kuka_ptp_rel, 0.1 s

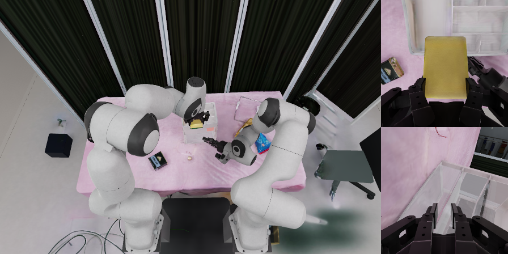R joints -24 61 20 -126 119 122 15, 481 -66 71, 56 76 -32, -4 42 91, 20. L joints -7 12 -22 -131 7 142 -86, 461 -5 304, 0 1 -100, 12 -99 -1, 53. Camera -181 -4 1350, 51 2 -86, 0 -100 -3

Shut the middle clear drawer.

R: PTP_REL {A1 -0.44, A2 -0.20, A3 0.01, A4 -1.07, A5 0.20, A6 -0.22, A7 -0.90}
R: GRIP(0.2)
L: PTP_REL {A1 -0.55, A2 -0.35, A3 -0.34, A4 -1.90, A5 0.11, A6 1.50, A7 -1.12}
L: GRIP(13.5)
